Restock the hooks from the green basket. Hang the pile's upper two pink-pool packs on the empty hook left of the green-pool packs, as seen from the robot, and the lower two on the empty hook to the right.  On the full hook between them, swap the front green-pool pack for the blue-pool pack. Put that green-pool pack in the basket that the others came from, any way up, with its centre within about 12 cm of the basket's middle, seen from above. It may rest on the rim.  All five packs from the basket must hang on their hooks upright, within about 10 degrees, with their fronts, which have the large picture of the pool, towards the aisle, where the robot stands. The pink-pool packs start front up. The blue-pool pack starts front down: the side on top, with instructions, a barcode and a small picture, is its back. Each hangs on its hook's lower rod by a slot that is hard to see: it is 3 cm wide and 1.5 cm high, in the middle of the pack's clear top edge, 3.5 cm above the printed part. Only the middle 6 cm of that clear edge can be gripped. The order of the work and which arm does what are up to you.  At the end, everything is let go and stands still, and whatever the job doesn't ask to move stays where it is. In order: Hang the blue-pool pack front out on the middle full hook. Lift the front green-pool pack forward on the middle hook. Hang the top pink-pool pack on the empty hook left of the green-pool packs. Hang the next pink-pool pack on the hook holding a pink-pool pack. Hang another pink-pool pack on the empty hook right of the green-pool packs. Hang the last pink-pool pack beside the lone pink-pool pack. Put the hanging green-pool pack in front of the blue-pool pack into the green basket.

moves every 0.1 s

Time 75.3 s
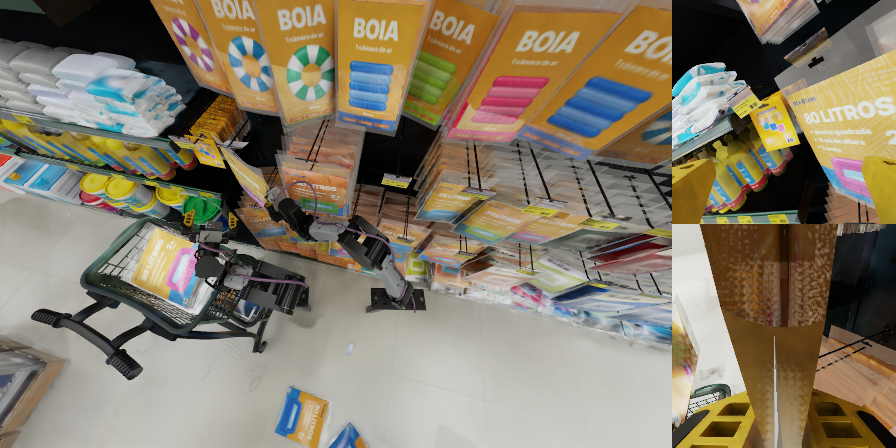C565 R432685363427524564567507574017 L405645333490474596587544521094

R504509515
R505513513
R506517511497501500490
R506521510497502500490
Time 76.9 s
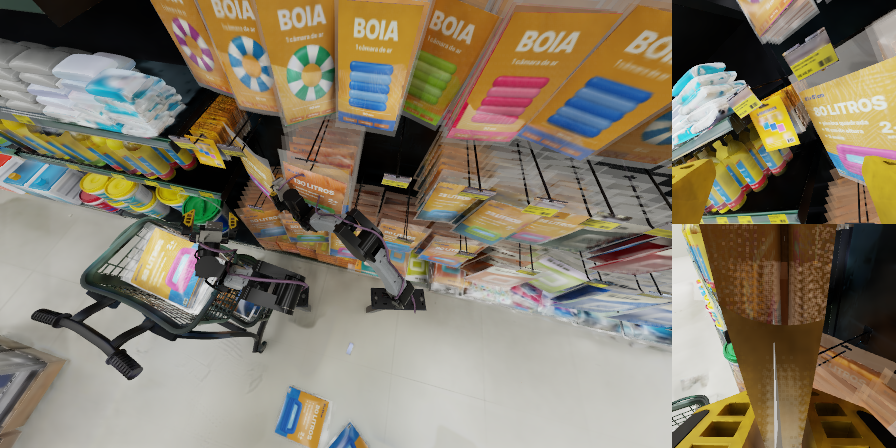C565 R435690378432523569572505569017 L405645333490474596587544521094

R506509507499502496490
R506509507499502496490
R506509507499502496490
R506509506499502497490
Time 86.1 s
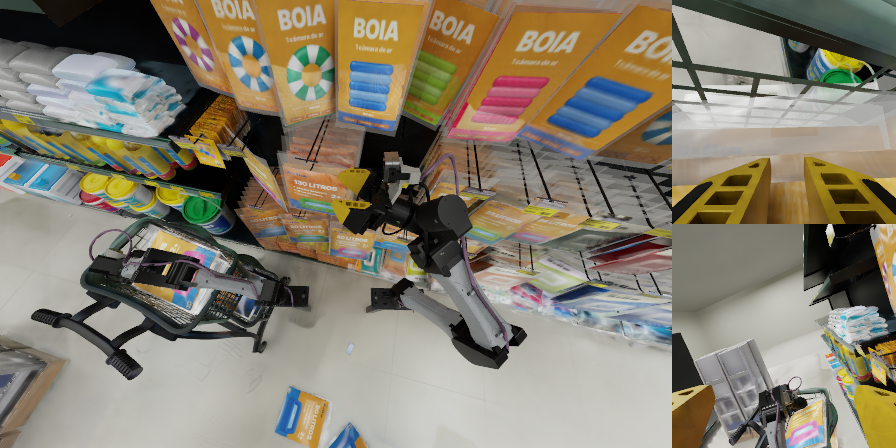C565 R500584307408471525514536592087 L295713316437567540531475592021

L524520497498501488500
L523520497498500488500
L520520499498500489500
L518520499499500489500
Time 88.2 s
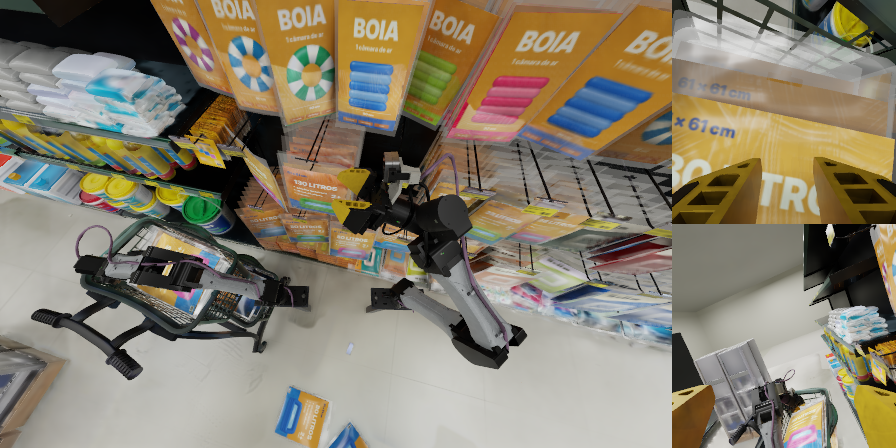C565 R500584307408471525514536592087 L312701311457584534505465593034

L536434490512463487512
L536447491513462486509
L536463492513462485513
L537471491513461484509
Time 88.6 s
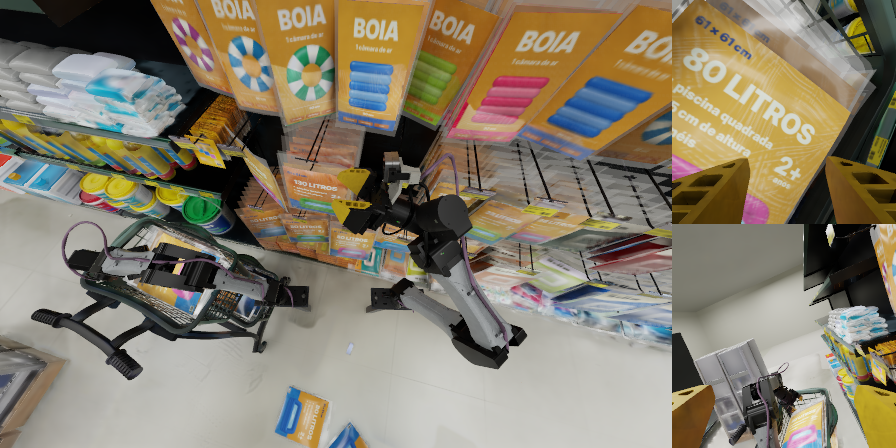C565 R500584307408471525514536592087 L327690307464589529465459584050

L535475491512461484512
L533476491512462485508
L532479492512462485513
L532483491511462485509
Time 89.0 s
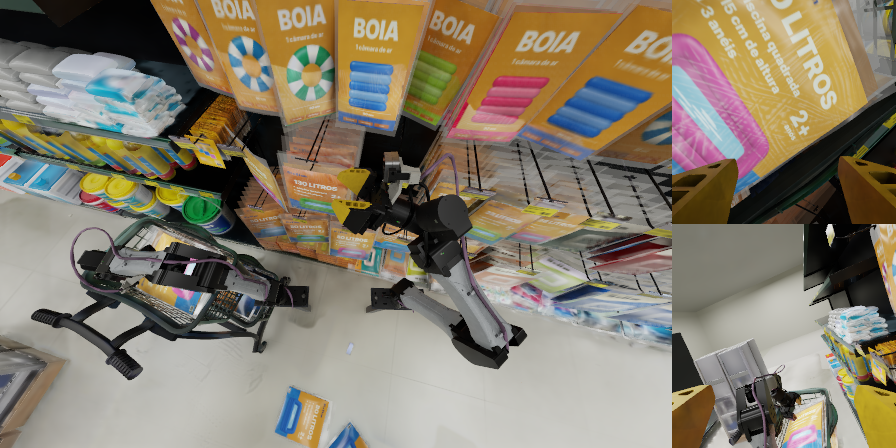C565 R500584307408471525514536592087 L342688304477593527430464561066

L531486491510463485513
L530487491510464486508
L526487492509466487512
L524486493508468489508
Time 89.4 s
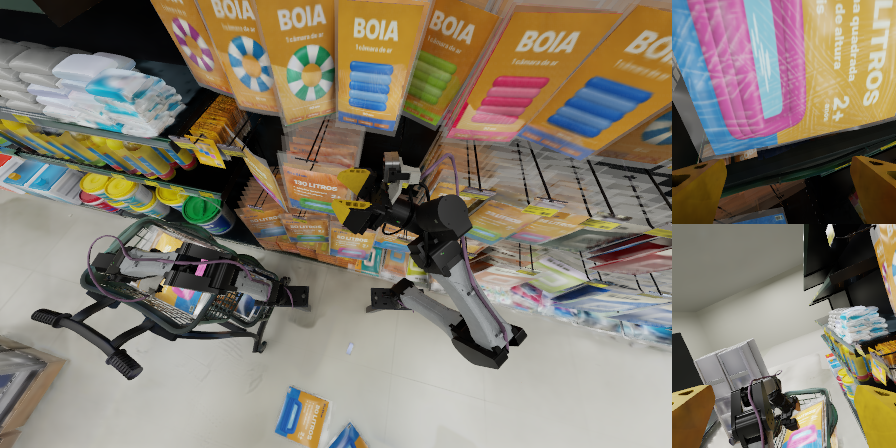C565 R500584307408471525514536592087 L355689302488595528408479533081

L518485494507471492513
L515486494506474494509
L505486496504482499505
L496486498503488502500
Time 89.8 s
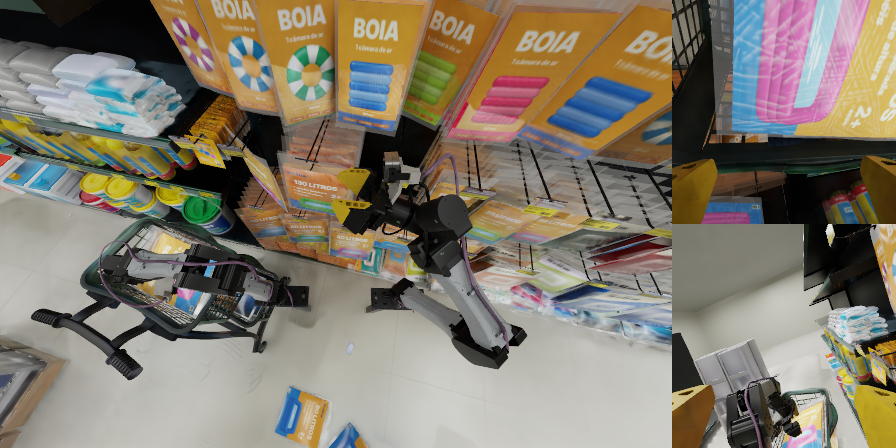C565 R500584307408471525514536592087 L363689300493595530401489512092

L490486499502493505500
L488486499501495506500
L488486499501497507500
L488486499501497507500
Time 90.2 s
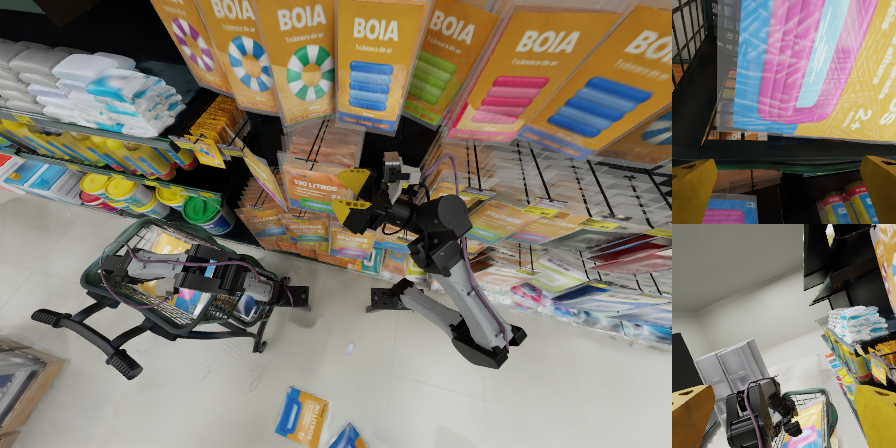C565 R500584307408471525514536592087 L363689300493595531401490509092

L488487499500498507500
L489488500500499506500
L490491500500499505500
L493494500500500504500
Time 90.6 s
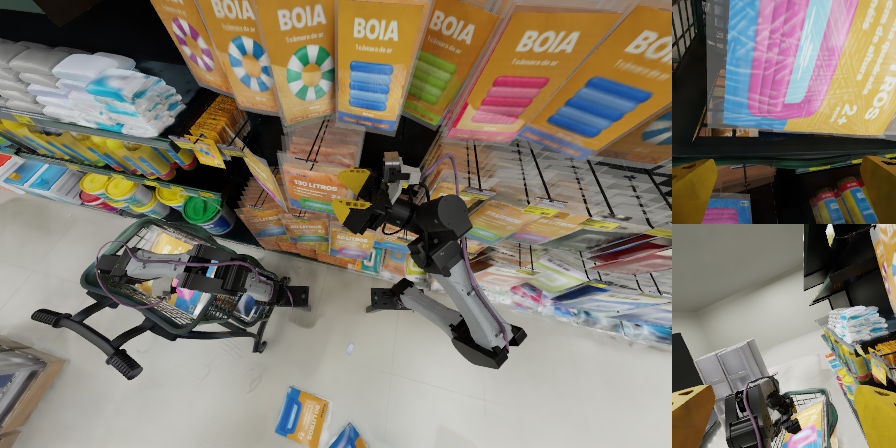C565 R500584307408471525514536592087 L361686300489594531401486507092

L497498499
hold
hold
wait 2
L502510499
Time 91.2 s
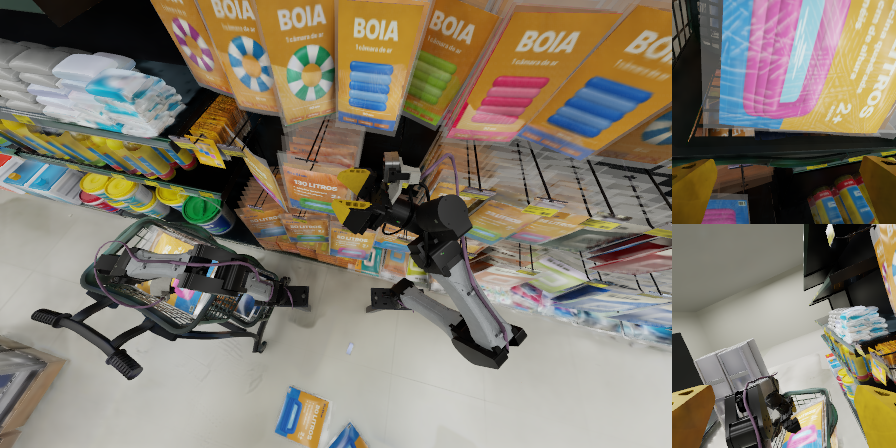C565 R500584307408471525514536592087 L360685300487594532401484507092

L504520498499501499500
L507533497499502498500
L510541497498503497500
L509545498498504498500
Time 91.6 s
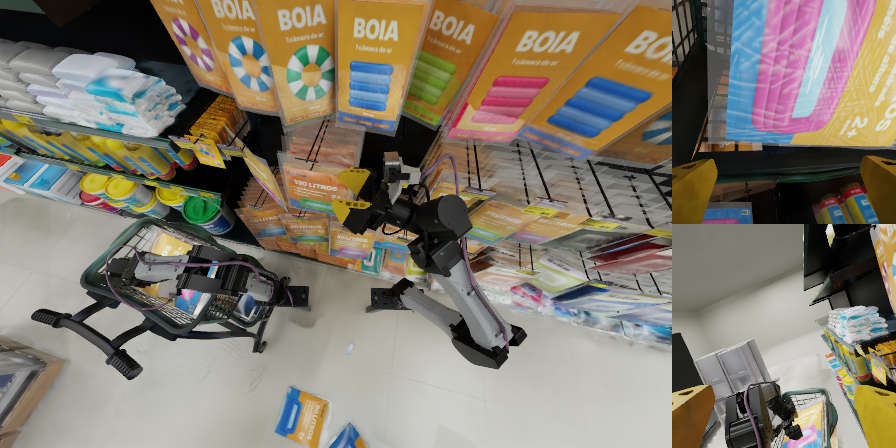C565 R500584307408471525514536592087 L362692300489594531401486507092

L507545499499504499500
L505544503499503499500
L504542506499503499500
L503540508500502501500
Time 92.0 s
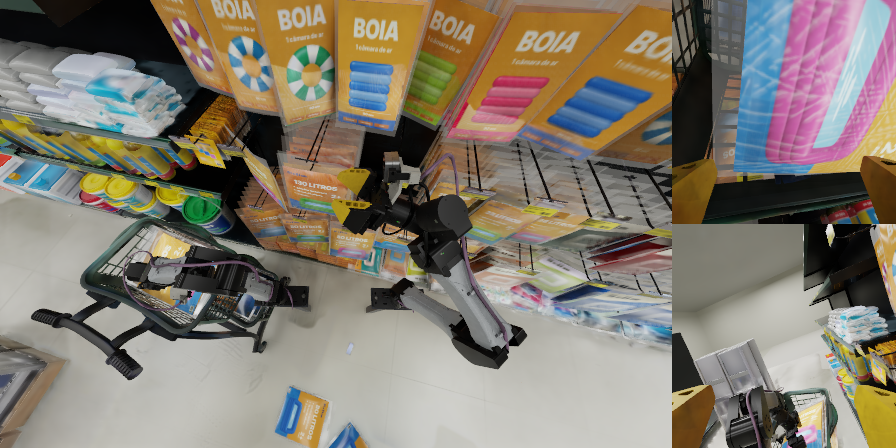C565 R500584307408471525514536592087 L364704299489595530401486509092

L503539509500500502500
L501534511501498507500
L496529512502496512500
L493522511503494517496
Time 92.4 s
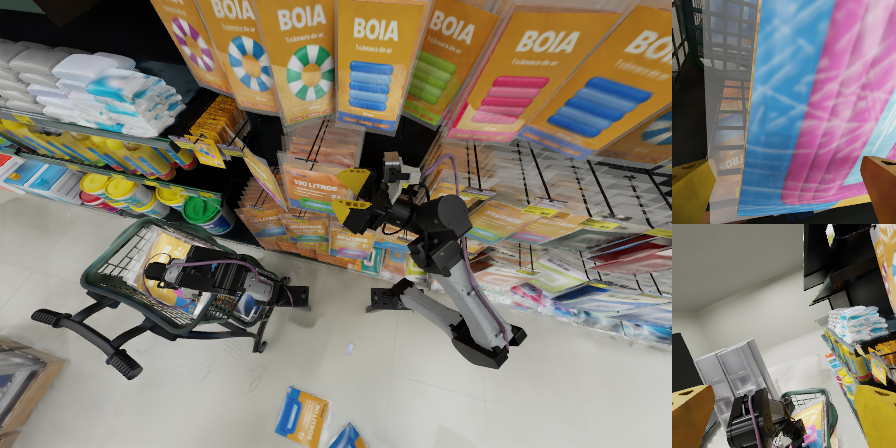C565 R500584307408471525514536592087 L366715302484594531402480508091

L488513512504493522500
L483506512504492526491
L482505513505492527493
L484503510504494521482
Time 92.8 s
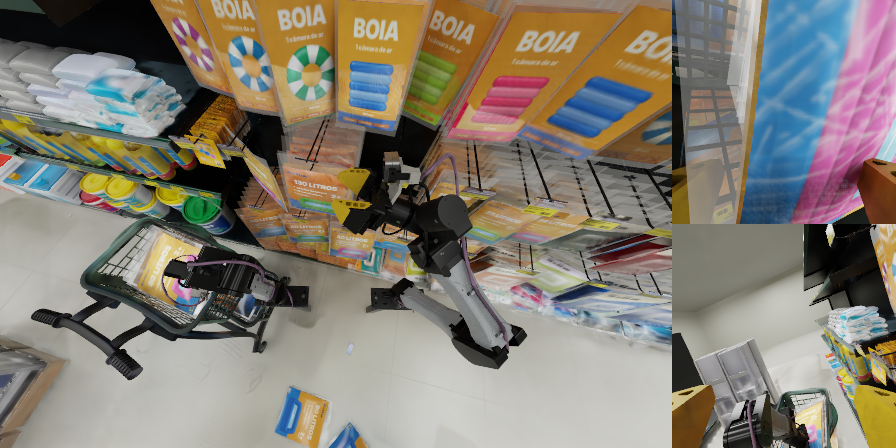C565 R500584307408471525514536592087 L364717303461587530409459500079

L488502509504496514483
L492501508503499508482
L497504506502500504482
L499505505501500502482
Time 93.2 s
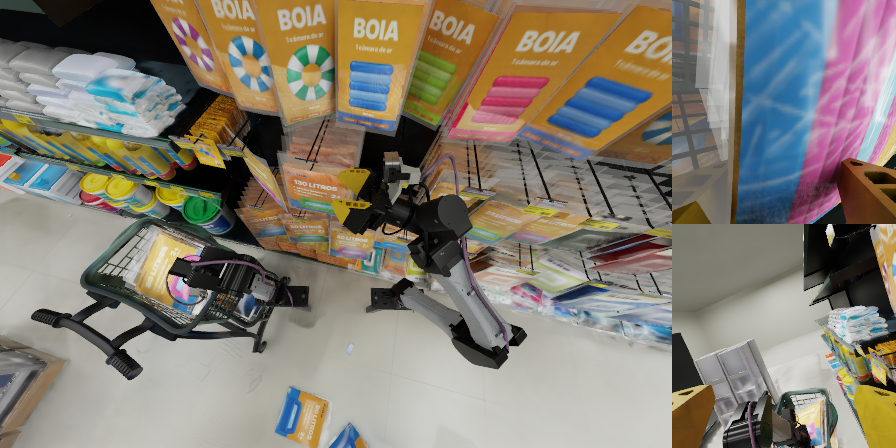C565 R500584307408471525514536592087 L360715304450581530415448497056

L504509505501501499488
L509513505501501495493
L511514503501502494495
L511511503500502494495
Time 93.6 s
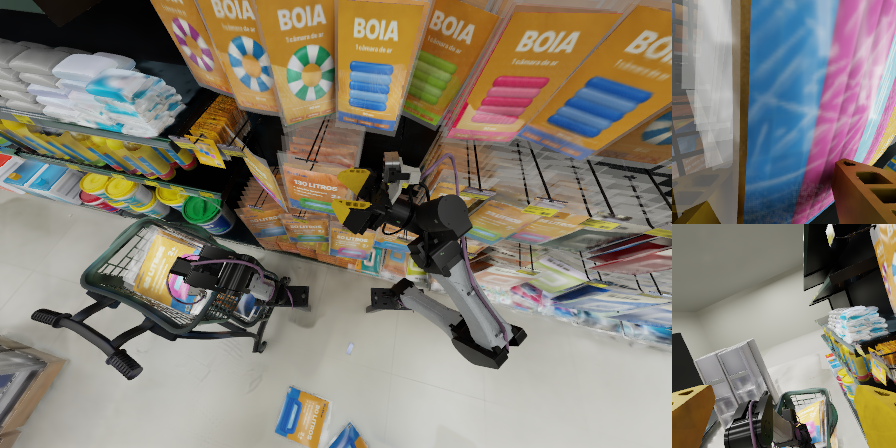C565 R500584307408471525514536592087 L359715305447579531416446496051

L511510502500502494495
L512503502501500497490
L513498503501499500490
L513491504501497503490
